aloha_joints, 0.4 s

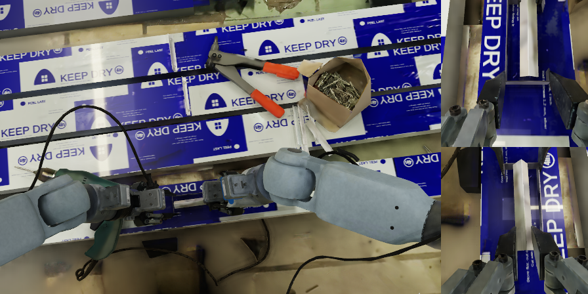R joints -15 58 -69 92 18 -24 -30, 281 56 111, -10 50 -86, 97 25 4, 15. L joints 53 -30 34 -97 -18 7 23, 263 133 98, 16 -61 -77, -97 -25 0, 40. Camera 136 12 1331, 21 3 -98, 12 -99 0
[0.928, -0.520, 0.592, -1.694, -0.322, 0.117, 0.399, 0.40, -0.260, 1.012, -1.203, 1.599, 0.313, -0.421, -0.522, 0.15]

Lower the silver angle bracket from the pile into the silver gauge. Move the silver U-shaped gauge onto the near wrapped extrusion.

[0.928, -0.520, 0.592, -1.694, -0.322, 0.117, 0.399, 0.00, -0.260, 1.030, -1.208, 1.582, 0.310, -0.437, -0.524, 0.00]
